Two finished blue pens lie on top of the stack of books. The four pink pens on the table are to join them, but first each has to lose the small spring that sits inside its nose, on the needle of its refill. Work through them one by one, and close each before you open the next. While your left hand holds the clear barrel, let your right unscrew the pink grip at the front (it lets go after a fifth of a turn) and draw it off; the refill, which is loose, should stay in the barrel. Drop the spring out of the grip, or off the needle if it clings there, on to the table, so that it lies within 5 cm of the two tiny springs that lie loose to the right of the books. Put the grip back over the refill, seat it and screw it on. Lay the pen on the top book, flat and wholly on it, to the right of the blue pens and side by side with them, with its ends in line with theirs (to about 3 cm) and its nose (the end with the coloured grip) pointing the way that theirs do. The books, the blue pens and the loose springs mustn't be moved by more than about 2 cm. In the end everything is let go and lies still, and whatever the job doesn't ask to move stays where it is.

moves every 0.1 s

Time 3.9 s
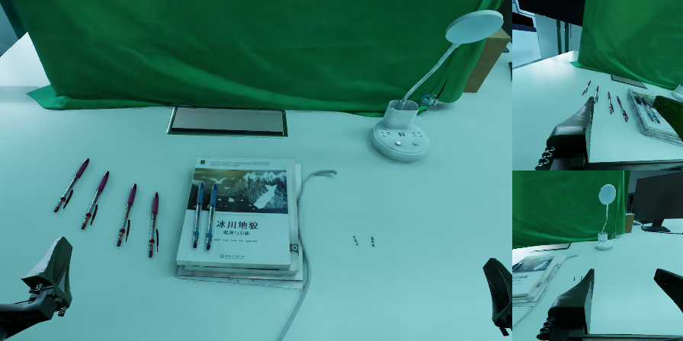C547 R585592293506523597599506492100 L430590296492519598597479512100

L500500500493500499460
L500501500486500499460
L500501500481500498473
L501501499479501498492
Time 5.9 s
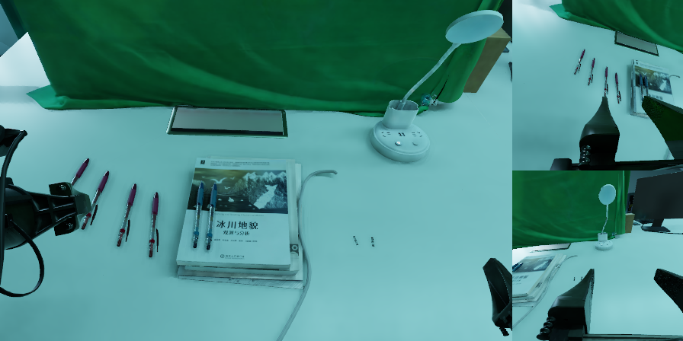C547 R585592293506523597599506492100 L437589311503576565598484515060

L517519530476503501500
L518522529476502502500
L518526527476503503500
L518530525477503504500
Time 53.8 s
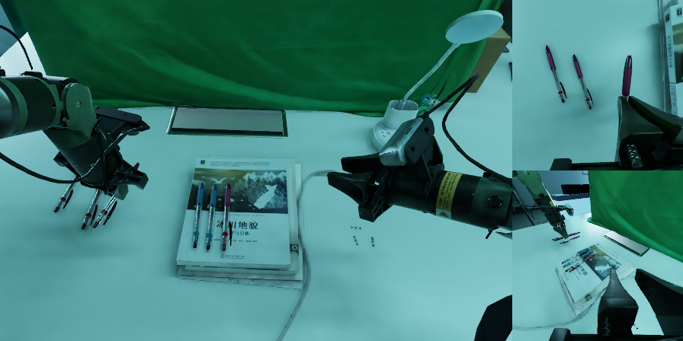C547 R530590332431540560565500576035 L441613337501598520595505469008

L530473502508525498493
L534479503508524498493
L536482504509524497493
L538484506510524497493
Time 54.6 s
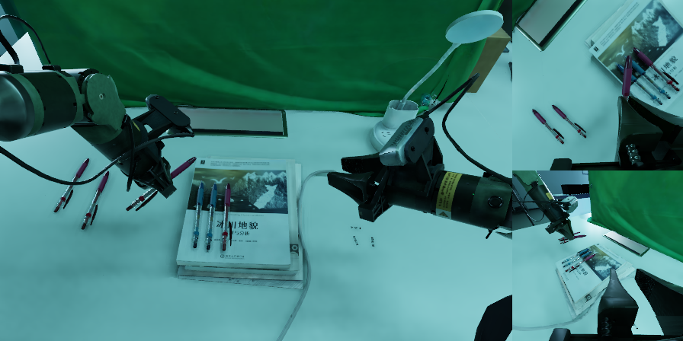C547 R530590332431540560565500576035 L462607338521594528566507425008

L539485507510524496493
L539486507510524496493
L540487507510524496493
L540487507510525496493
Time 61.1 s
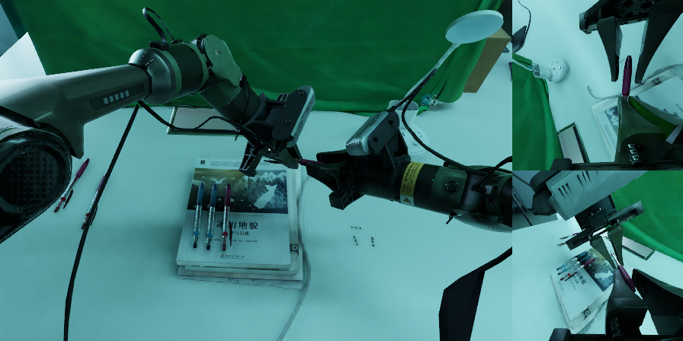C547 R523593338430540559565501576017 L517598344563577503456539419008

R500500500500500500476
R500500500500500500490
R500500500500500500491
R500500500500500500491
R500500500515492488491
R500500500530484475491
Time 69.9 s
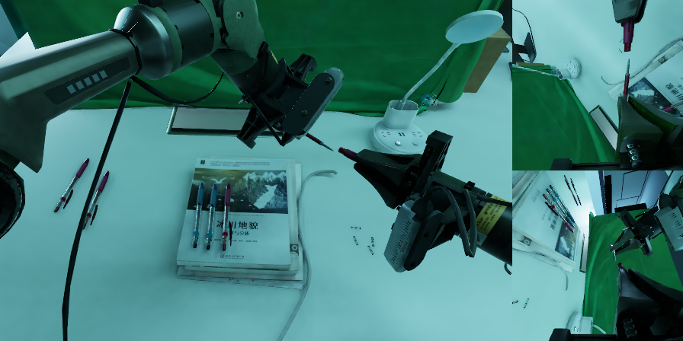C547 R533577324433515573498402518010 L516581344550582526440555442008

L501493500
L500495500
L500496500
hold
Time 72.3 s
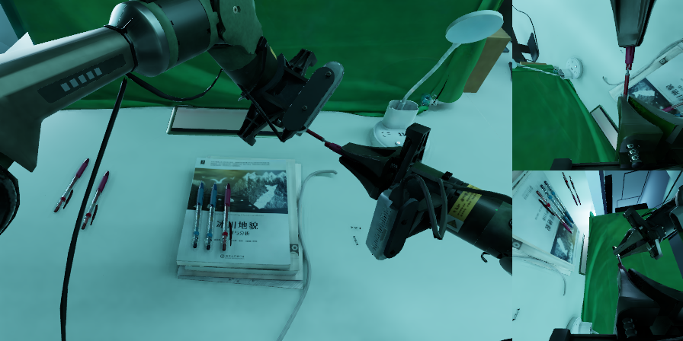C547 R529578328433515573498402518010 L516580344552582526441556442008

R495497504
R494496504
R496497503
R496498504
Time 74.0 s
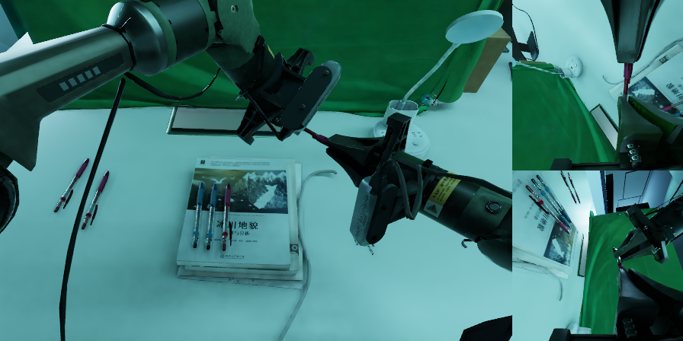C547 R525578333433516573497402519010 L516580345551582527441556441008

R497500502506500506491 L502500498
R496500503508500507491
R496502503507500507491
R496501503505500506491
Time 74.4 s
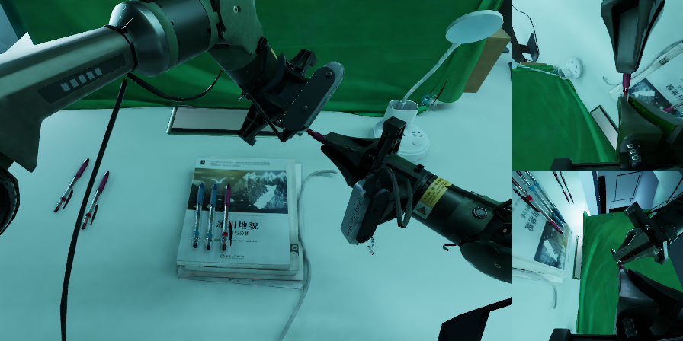C547 R524578334433507574503401512010 L516580344552582526441556442008

R496501503503500504491
R496501503
R495500503
R495501505
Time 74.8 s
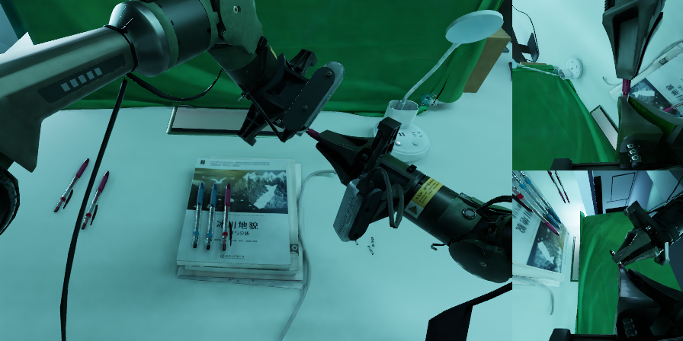C547 R522578336433503574506401510010 L516580344552582526441556442008

R494501505
R494501505
R496501503
R498501502
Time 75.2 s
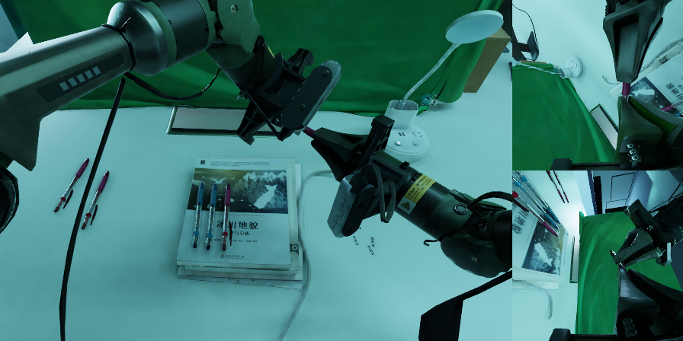C547 R521578337433503574506401510010 L515580345551582527441556441008

L502500498
L502500498
L502500498
L502500498
L502500498
L502500498
L502500498
L502500498
L502500499
L502500499
R500500500485500515491 L502500498
R500500500470501531491 L502500499
R500500500459501544491 L502500499
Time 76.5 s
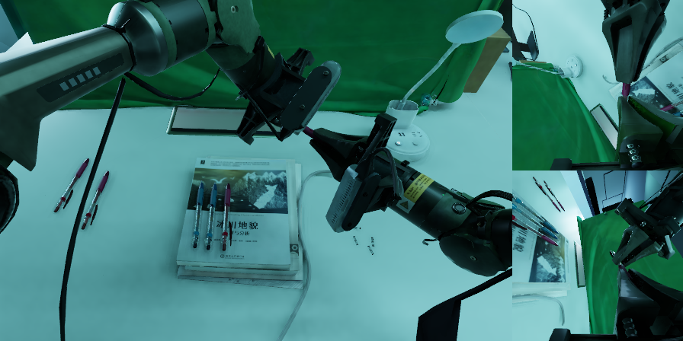C547 R521578337433503574525407527010 L515580345551582527441556442008

R500500500455501548491
R500500500453501549491
R500500500453501550491
R500500500453501550491
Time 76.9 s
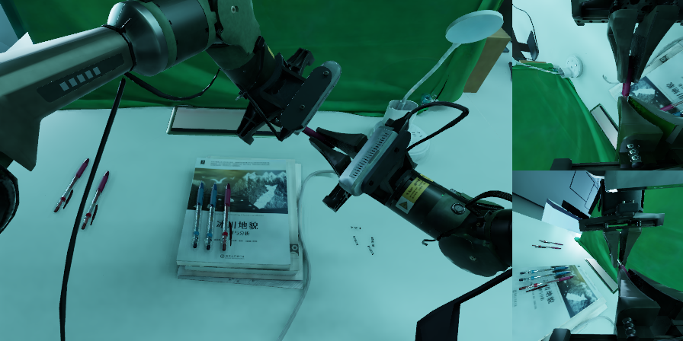C547 R521578338433504574566457562010 L515580345551582527441556442008

R500500499453501550491
R500500499468500534491
R500500499483500518491
R500500499493500508491
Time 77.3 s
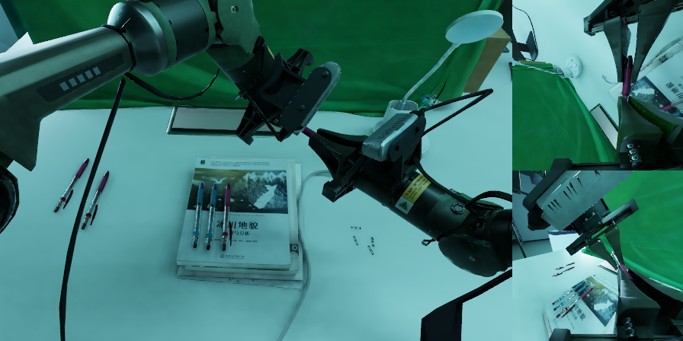C547 R521578338433504574574500568010 L515580345551582527441556442008

R501499500496500505491
R501500500496500504491
R501500500497500504491
R500500499497500504491
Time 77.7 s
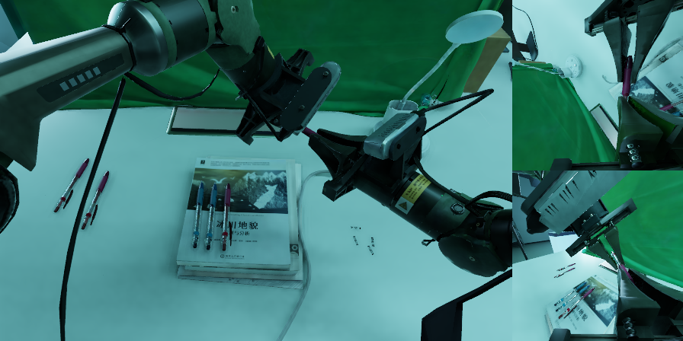C547 R521578338432504574574502567010 L515580345551582527441556442008

R500500499498500503491
R501500500498500503491
hold
hold
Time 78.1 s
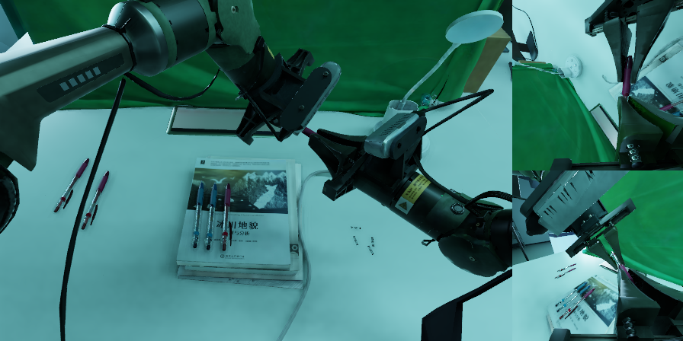C547 R521578338432504574574504567010 L515580345551582527441556442008

R500499499499500502527
R500499499499500501527
R500499499500500500519
R501498499 L491501508501497501493
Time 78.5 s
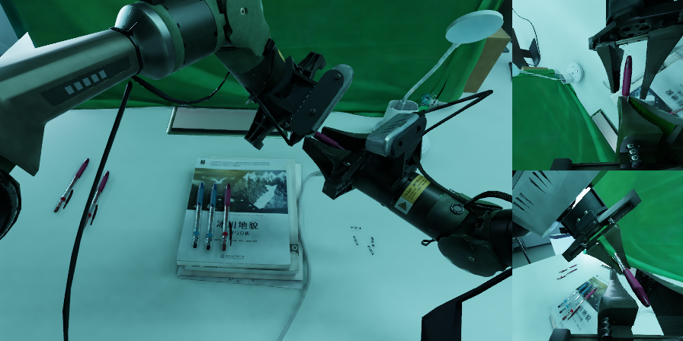C547 R521579338433505574574508567035 L519579342553581524441556443008

L488502510501497502493
R500498499 L490502509501497502493
L492501507
R502499498 L485501515
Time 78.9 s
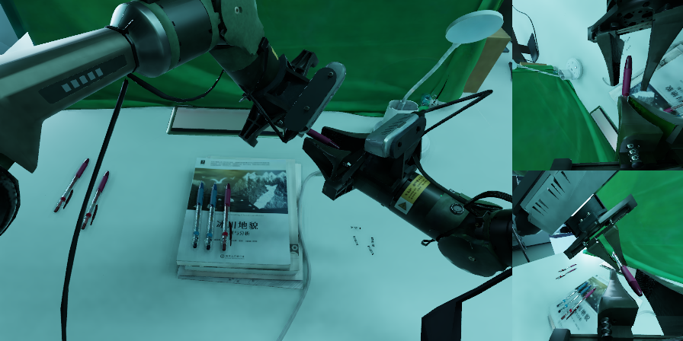C547 R521579338433505574574506567035 L516580344552581526441556441008

R504499497 L479502522
R505499495 L477505521498494499493
R506500493 L479510515495488498493
R507500492 L487512504492483497493
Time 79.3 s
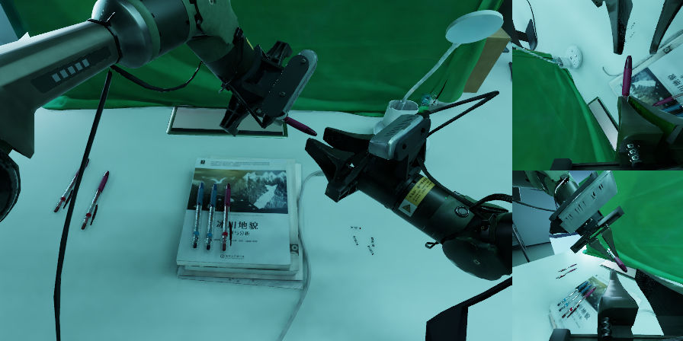C547 R522578336433505574574506567035 L508581351550582529447555435008

R508500492 L494512497491479496493
R507500492 L496510495492477496493
R507500492 L497508494493477496493
R507500492500499500500 L498508493493477496493
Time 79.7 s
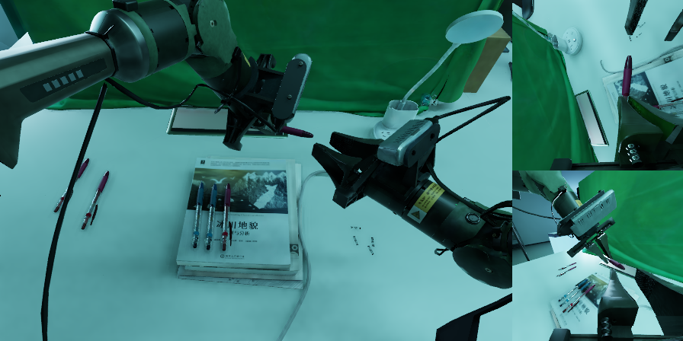C547 R524579334433505574574505567035 L506585349544584533468548418008

R507501493499498499500 L498508493493478496493
R505502495498498498500 L498508493493477496493
R504504496497498497500 L498508493493477496493
R503507497496498497500 L498508492493477496493
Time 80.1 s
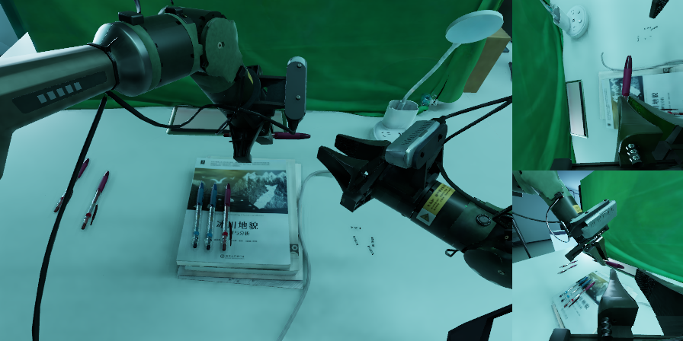C547 R525579333432508573573504568035 L504588347537586536493541409008

R503507498496498497500 L498508493493478496493
R503506498496498497500 L498508493494478496493
R503505499497498496500 L498508493494478497493
R503504499497498496500 L499508492493478497493
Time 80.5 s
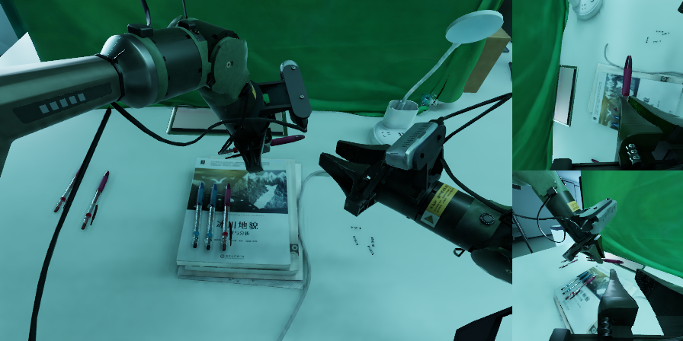C547 R526581332431514571572504569035 L502591345529588538519534408008

R503503500498498497500 L498508492493478496493
R503503500497499497500 L497510491492477497493
R502503500497499497500 L496512489491478497493
R503503500497499497500 L496512489491478498493
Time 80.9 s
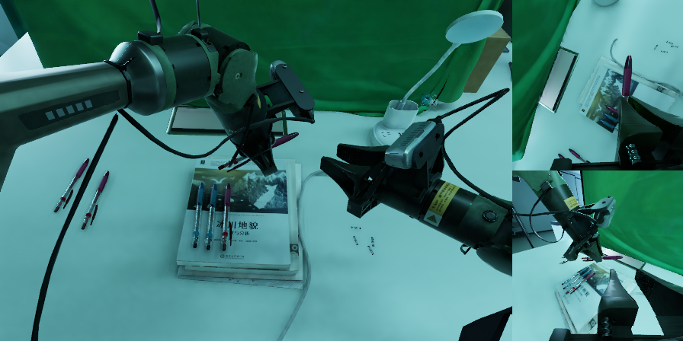C547 R527583332430518569571503571035 L501593344524589538544525414008

R503503500497499497500 L495514489491478498493
R503503500497498496500 L495515489491478498493
R503503500497498496500 L495516489491478498493
R503504500498498496500 L496516489490478499493
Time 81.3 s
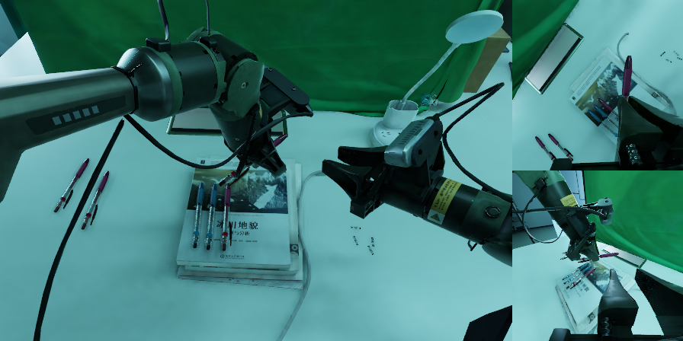C547 R527584332429523567569502572035 L499596341517592536566516427008

R503504500498499497500 L496516489490478499493
R503503501497499497500 L496516489490478499493
R503503501497499497500 L496513490491478498493
R504503501497499497500 L497512491491478498493
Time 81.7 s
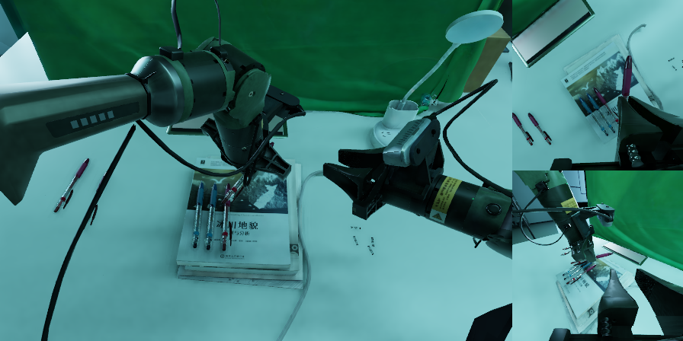C547 R528586332429528565568502573035 L497600339510595530584508446008

R504504500497499496500 L497512491491478498493
R504504501497499496500 L497512490491478498493
R504504501497499496500 L497512490491478497493
R503504500497499497500 L497512490491478497493
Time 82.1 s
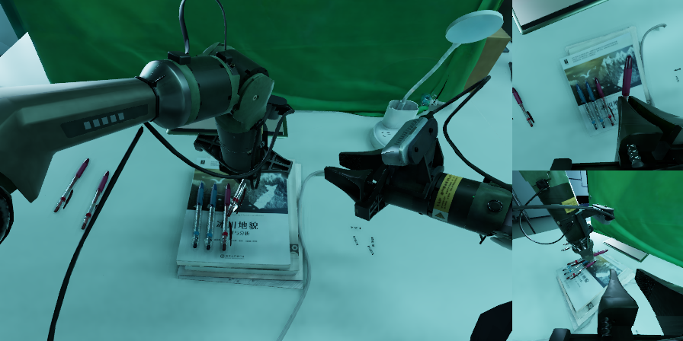C547 R529587332429533563567501575035 L496603336506597524595502468008

R503504500497499497500 L497514490491477497493
R504503501497499497500 L496521491491477498493
R504503501498499496500 L495528491491478499493
R504503501498500497500 L496533492493485501493
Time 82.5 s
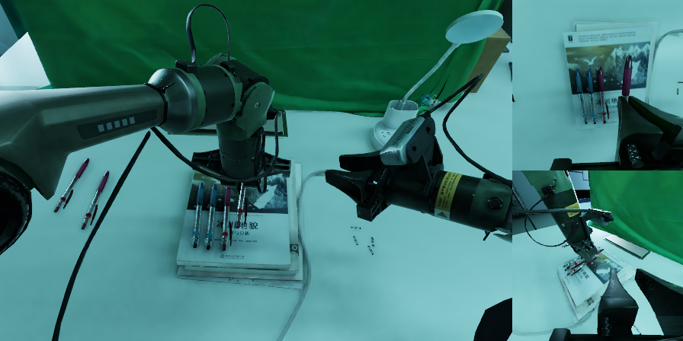C547 R529589331429537560565501576035 L494609334503598518600498493008

R503502501 L498532494495492502493
R503501501499500499500 L500527497498497502493
R503500502 L501522499
R503500502499500499500 L501518499
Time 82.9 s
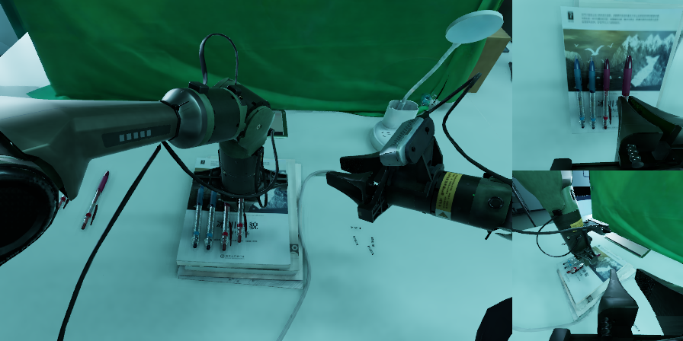C547 R530589331430538560565500576035 L494616333501599515600500499008

R502499501 L501515500
R502500501 L501514500500501502493
R502500501 L500514499
R502500501 L500514499
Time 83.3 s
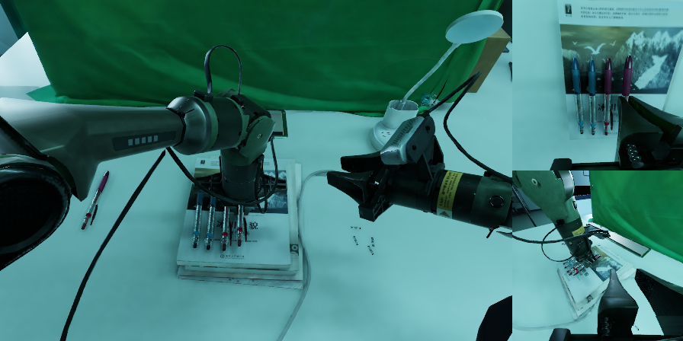C547 R530589331430539559565501576035 L494620333500599515600500500008

R501500501499500499500 L501513498
L501510499
L501507498
L501506498
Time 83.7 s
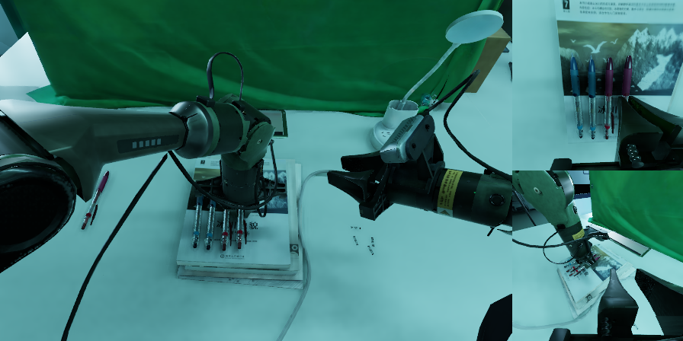C547 R530589332430540559565501576035 L494621333499599515600501500008

L501505498
L501505498
L501505498
L501504498
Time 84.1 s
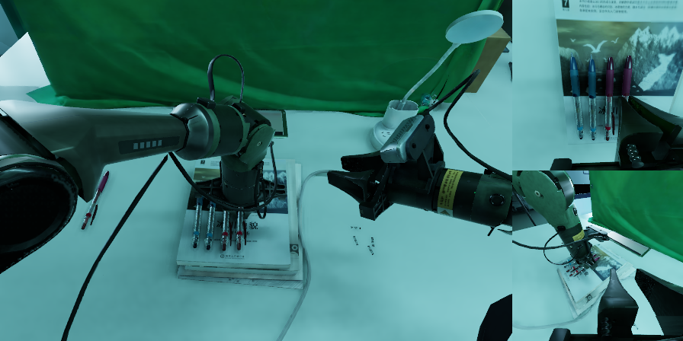C547 R530589332430540559565501576035 L494622333499599515600501500008

L501502499
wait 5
L500500499
L500500499500500501514
L500500499499500501508
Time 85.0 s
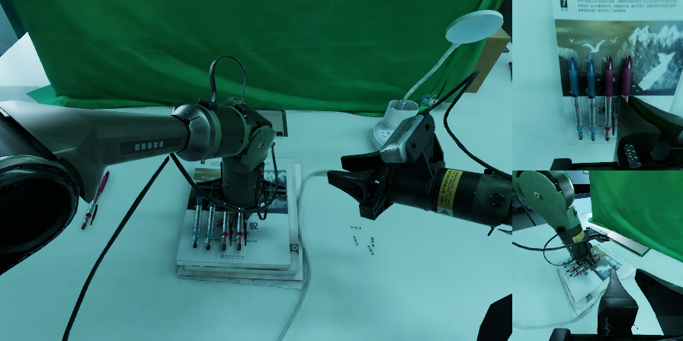C547 R530589332430540559565501576035 L494622333499599515600501499014

L500500499499500500505
hold
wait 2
L499487501
L499476501
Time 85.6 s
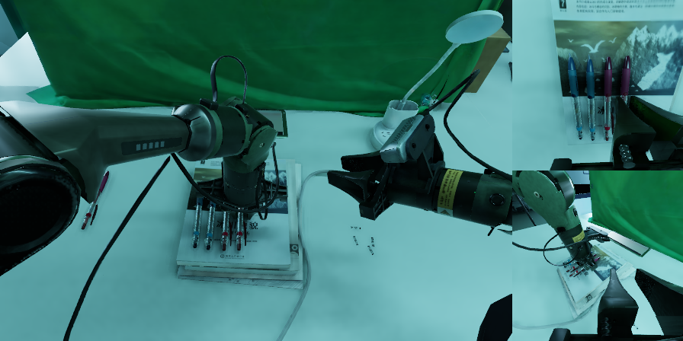C547 R530589332430540559565501576035 L494621333498599515600502498016

L495468501
L491464502
L478471505
L465481508
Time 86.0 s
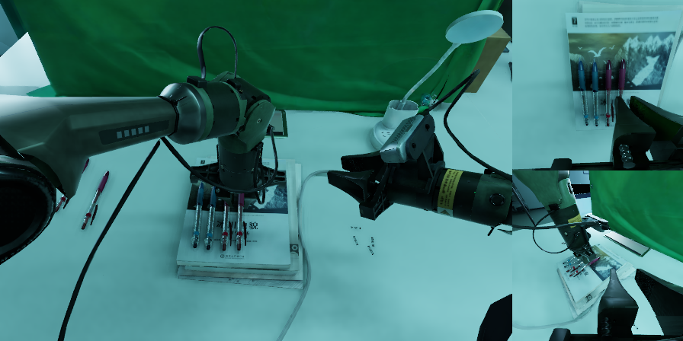C547 R530589332430540559565501576035 L491613334499599514600502497016

L466489508
L463494507
L461496507
L458496508
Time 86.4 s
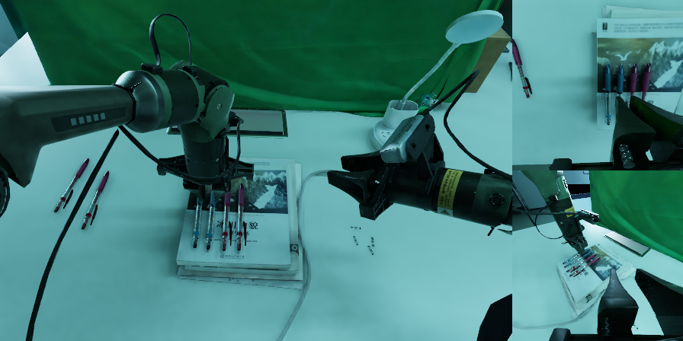C547 R530589332430540559565501576035 L478612335497599512600503498016

L457496510502500499540
L456496511502500499540
L457496511502500499526
L457498511502500498507
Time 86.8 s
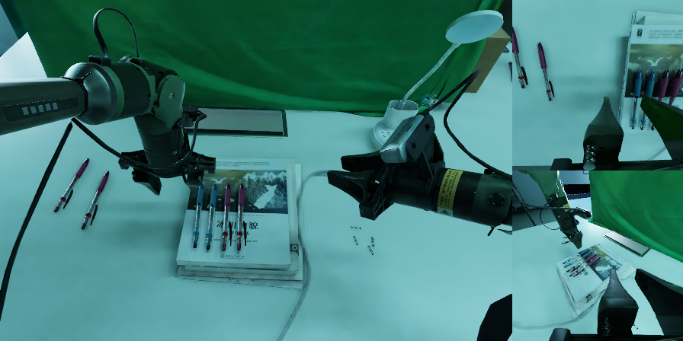C547 R530589332430540559565501576035 L463613338497599511600503499055

L458499511502500498500
L458500511502501498500
L458503510
L458506510
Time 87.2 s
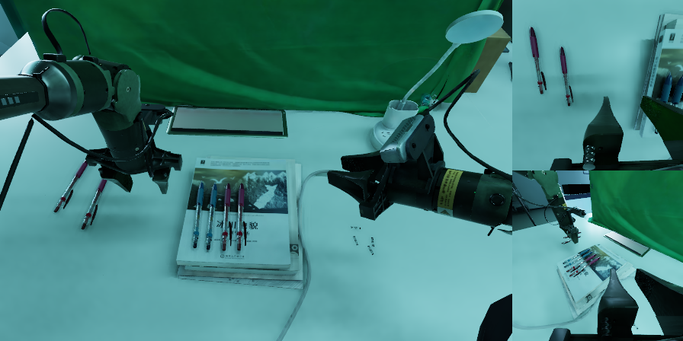C547 R530589332430540559565501576035 L450615341499599511600502498056

L459508510503500499500
L460511511
L460515510
L463516509
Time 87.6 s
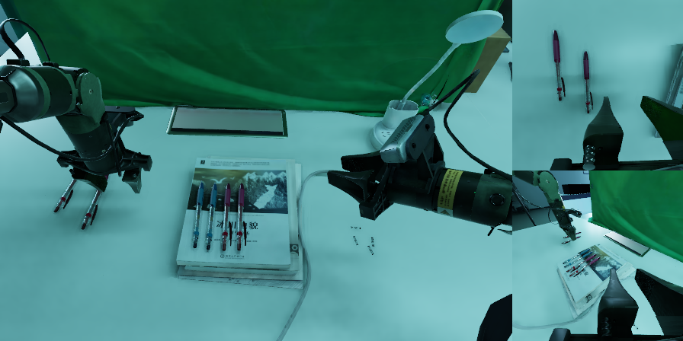C547 R530589332430540559565501576035 L436619344499599512600501498056

L473512507
L478509506
L481508506
L482507506
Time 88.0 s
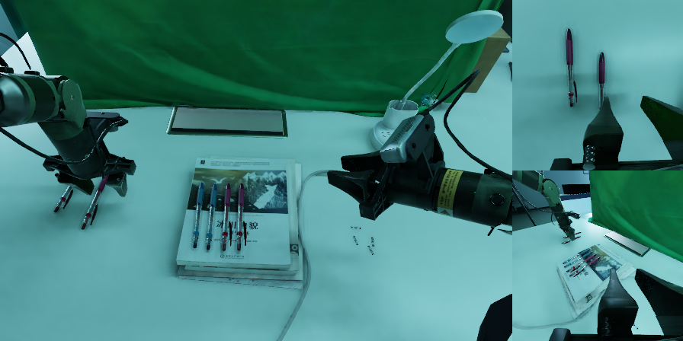C547 R530589332430540559565501576035 L429623345500599511600500497056

L483506506
L485503506
L488502506
L489500507
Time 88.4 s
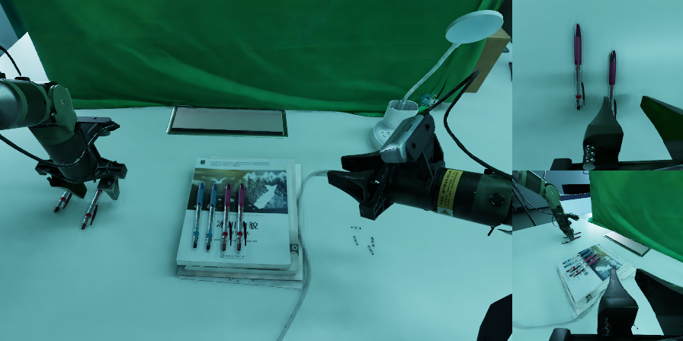C547 R530589332430540559565501576035 L425626345500599510600500497056

L490500507
L490500507
L490499507
L492498507
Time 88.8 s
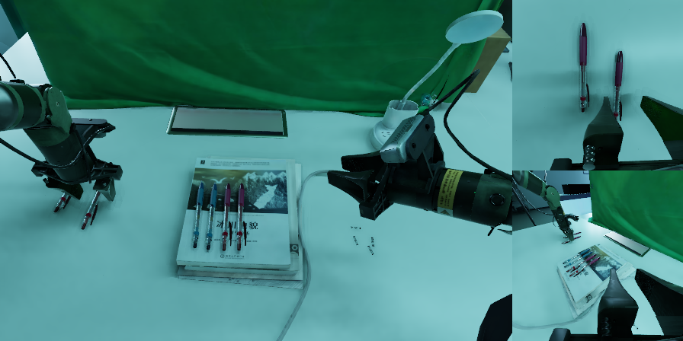C547 R530589332430540559565501576035 L423627346500599510600500497056

L495497507
L496496506
L497496506
L497496506
L497496506
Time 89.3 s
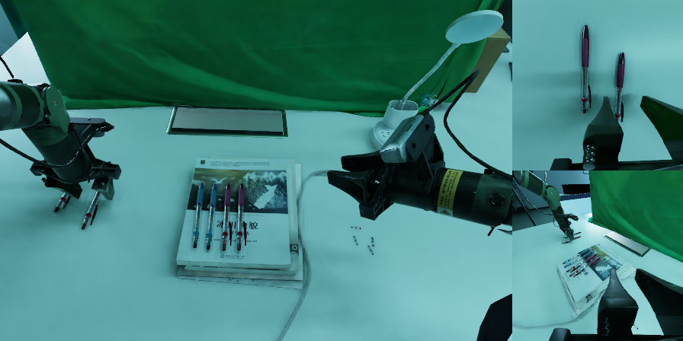C547 R530589332430540559565501576035 L422627346500599511600500497056

L498496504
L499497503
L499498501
hold
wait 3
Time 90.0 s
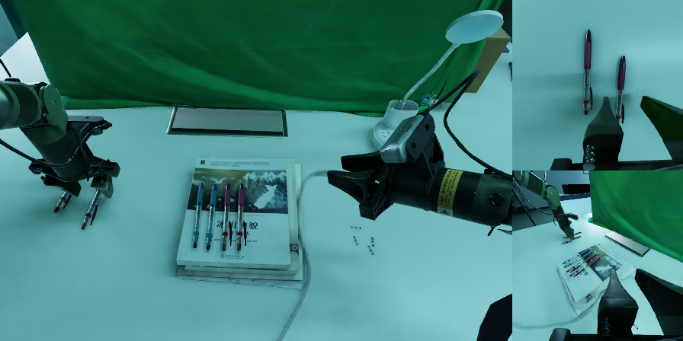C547 R530589332430540559565501576035 L422627347501599512600500498056

L500504500500501500468
L499508501500501500468
L499511501500501500481
L499513499
